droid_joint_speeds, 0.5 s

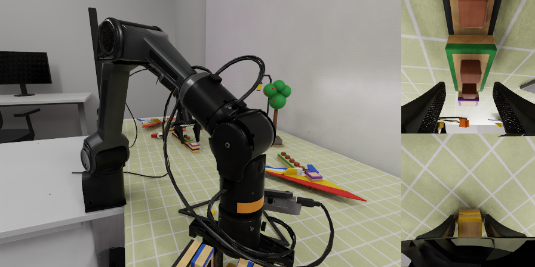R joints -61 114 -75 3 55 -107, 174 -622 14, 0 0 -100, 68 -73 0, 48. L joints -31 112 -70 -39 40 -101, 308 -8 32, 4 -50 -87, 100 8 0, 60. Camera 32 -842 319, 35 89 -28, 93 -36 1

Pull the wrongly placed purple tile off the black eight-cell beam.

[0.00, 0.00, 0.00, 0.00, 0.00, 0.00, 0.52, -0.04, 0.07, -0.01, -0.04, -0.06, 0.03, 0.43]
